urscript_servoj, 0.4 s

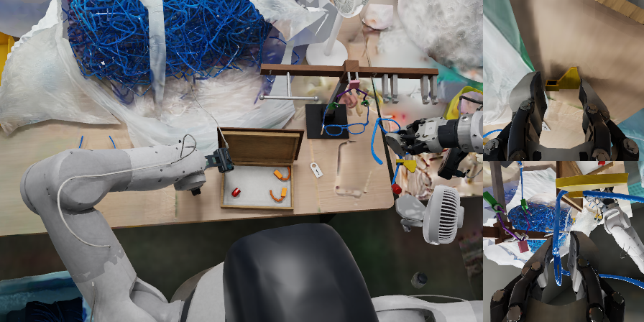R joints -103 27 115 -94 -133 41 -69, 402 -277 323, 21 66 -72, -86 48 19, 17. L joints -32 -64 60 -112 -7 -1 -37, 383 199 20, 16 3 -99, -92 -35 -16, 41. Camera 45 54 1144, 34 0 -94, 2 -100 0
servoj([-1.7917, 0.4650, 2.0025, -1.6465, -2.3161, 0.7142, -1.2117]) # right
rq_move(220) # right
servoj([-0.5532, -1.1108, 1.0389, -1.9623, -0.1157, -0.0093, -0.6496]) # left
rq_move(172) # left

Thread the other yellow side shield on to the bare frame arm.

rq_move(255) # right
servoj([-0.5985, -0.8388, 1.1584, -2.0689, 0.1215, -0.0531, -0.3602]) # left
rq_move(178) # left
